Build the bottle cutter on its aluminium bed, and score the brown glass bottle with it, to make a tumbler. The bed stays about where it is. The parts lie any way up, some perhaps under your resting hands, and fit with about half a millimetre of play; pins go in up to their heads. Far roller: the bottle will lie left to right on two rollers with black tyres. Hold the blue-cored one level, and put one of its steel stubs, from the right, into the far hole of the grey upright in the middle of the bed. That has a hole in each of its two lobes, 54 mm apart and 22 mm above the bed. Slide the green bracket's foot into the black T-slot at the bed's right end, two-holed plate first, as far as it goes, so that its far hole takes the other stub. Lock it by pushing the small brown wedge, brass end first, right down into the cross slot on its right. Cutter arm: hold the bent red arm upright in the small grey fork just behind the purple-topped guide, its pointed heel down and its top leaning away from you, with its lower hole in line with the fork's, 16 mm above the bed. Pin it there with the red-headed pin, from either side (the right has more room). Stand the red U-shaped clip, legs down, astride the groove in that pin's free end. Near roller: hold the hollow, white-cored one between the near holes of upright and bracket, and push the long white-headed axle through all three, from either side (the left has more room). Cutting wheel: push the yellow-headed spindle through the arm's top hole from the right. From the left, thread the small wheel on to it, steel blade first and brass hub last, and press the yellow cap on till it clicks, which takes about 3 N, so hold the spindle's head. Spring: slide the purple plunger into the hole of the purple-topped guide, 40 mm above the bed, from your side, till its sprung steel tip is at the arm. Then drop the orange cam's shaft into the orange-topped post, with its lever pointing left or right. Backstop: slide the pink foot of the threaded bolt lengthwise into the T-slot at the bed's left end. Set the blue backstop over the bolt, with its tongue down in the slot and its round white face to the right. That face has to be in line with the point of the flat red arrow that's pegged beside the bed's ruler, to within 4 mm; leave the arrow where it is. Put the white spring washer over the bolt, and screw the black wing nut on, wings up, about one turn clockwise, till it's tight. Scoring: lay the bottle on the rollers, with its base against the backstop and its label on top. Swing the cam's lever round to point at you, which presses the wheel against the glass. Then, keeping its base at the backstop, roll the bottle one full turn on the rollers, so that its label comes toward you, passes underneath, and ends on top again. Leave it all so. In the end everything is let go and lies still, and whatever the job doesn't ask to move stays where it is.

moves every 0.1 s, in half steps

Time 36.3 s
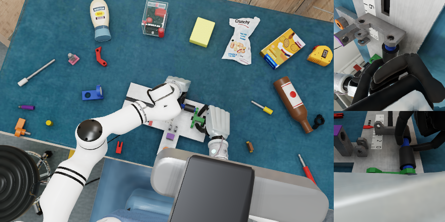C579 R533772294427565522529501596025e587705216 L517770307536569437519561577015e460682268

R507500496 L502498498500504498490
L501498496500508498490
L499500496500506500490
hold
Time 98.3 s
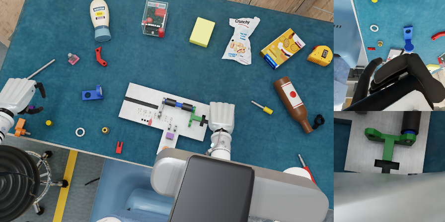C579 R545772294465594503514502599027e583690235 L409733301557582494509501600027e380638222

R495496495
R490496492
R486496491
R486498491
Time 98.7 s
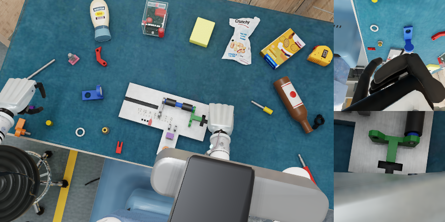C579 R544772293465594503514503599027e583690235 L409733301557582494509501600027e380638222

R490498494
R493498497
R494500499
R494500499
R494500499
R494500499
R494500499
R494498499
R496498499
R496498499
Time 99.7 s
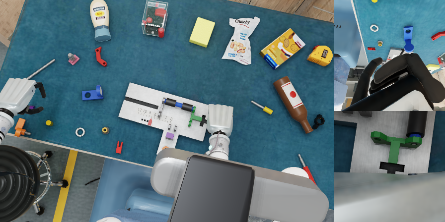C579 R543772292466594503515502599027e583690235 L409733301557582494509501600027e380638222

R496498501
R496498501
R496498501
R496498501
R496498501
R496498501
R496500501
R496502501
R496506501
R496510499
R496510499
R500500500
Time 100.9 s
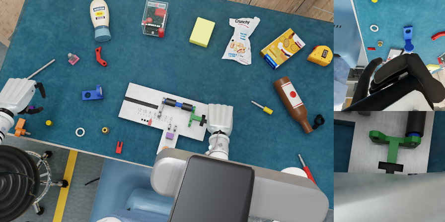C579 R543772293466594504514501599027e582691235 L409733301557582494509501600027e380638222

R500500500500500500490
hold
hold
hold
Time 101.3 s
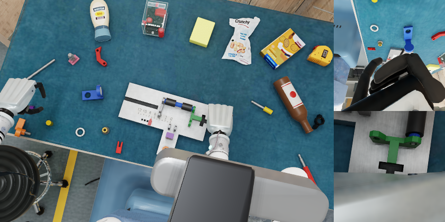C579 R543772292466594503514502599027e583691235 L409733301557582494509501600027e380638222

hold
R500498500
R500496500
R503496495498500500490
R505496493497500503490
R505496495
R506498499
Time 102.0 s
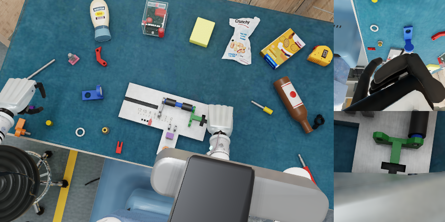C579 R543772292465594502513503599027e584690235 L409733301557582494509501600027e380638222

R506500499
R506500499
R506500501
R506500501
R506500501
R506500501
R506500501
R506500501
R506500499
R504500499
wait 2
R502504500
R502508500
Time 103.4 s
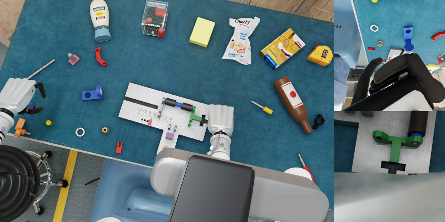C579 R544772292464593502514503599027e584690235 L409733301557582494509501600027e380638222

R502510500
R500512498
R500512498
R499514496
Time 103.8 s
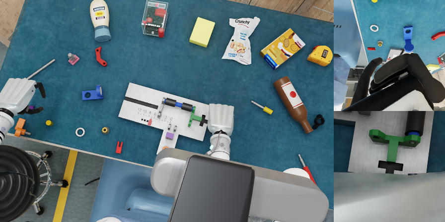C579 R544772293465593504514501599027e583690235 L409733301557582494509501600027e380638222

R500500500500500500490
R500500500
hold
hold
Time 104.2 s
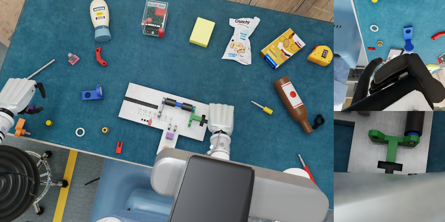C579 R544772293464593504514502599027e583690235 L409733301557582494509501600027e380638222

hold
R500500500
R500496500
R496496499
R492494500498500498490
R494496499
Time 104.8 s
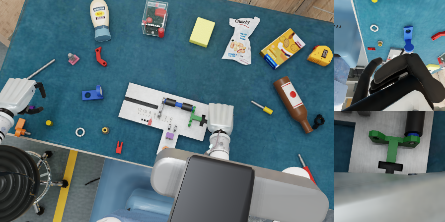C579 R544772293465594502515503599027e583690235 L409733301557582494509501600027e380638222

R494498499
R496498501
R496498501
R496498501
R496498501
R496498501
R496498501
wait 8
R498504498
R498508498
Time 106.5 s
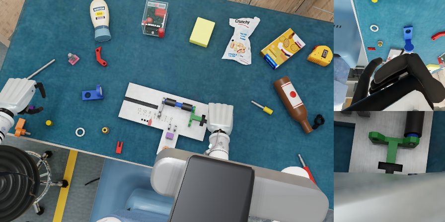C579 R543772293465594503515503599027e582690236 L409733301557582494509501600027e380638222

R498510498
R498512498
R497514497
R500500500500500500490
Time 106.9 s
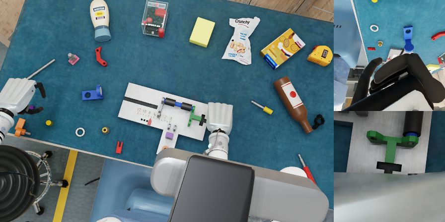C579 R543772294466594504515502599027e582691236 L409733301557582494509501600027e380638222

R500500500
hold
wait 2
R500498500
R500496500
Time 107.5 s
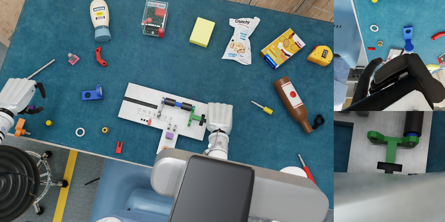C579 R543772293466594503515502599027e582690236 L409733301557582494509501600027e380638222

R505496497
R511498494500498502490
R515498493
R513502495
